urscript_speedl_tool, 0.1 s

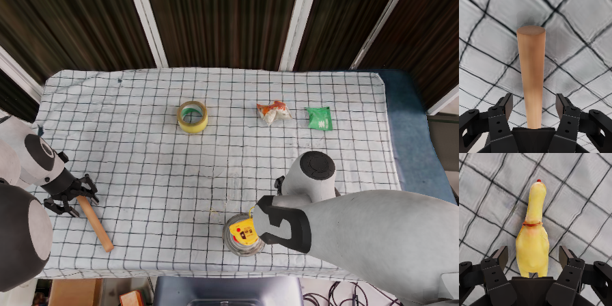R 172 843 206, 0 100 0, 50 0 -87, 66. L -444 838 202, 27 89 -37, 80 0 60, 55. Camera 866, -1 91 41, 100 1 0

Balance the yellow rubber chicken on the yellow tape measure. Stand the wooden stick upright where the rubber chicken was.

speedl(in_tool([0.000, 0.000, 0.000, 0.00, 0.00, 0.00]), a=5) # right
rq_move(69) # right
speedl(in_tool([0.000, 0.000, 0.000, 0.00, 0.00, 0.00]), a=5) # left
rq_move(101) # left
